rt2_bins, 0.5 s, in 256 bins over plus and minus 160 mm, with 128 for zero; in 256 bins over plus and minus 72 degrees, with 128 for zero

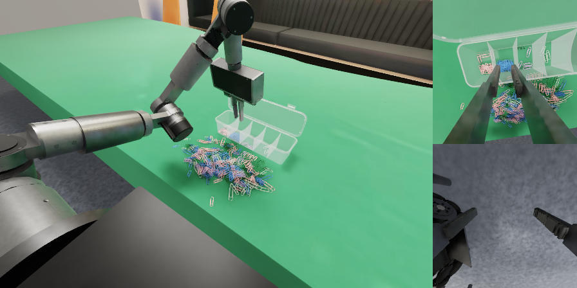R 180 -378 -498, 10 -5 -99, 5 -100 6, 92. L 606 274 97, 20 -5 -98, -21 -98 1, 18. Base. Head 35 42. Camera 130 32 447, 61 43 -67, 57 -82 0

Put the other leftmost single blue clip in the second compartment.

0 128 128 128 128 128 128 0 125 159 128 132 123 119 205 128 128 128 128 128
